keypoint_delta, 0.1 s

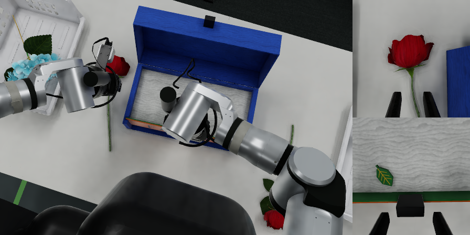R 27 938 147, 0 100 0, 97 0 -22, 61. L -218 981 309, 8 94 34, 97 0 -24, 31. Camera 1071, 0 98 19, 100 0 0

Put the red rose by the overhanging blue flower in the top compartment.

R504486493530499493469500507 L500500500496500501505500499
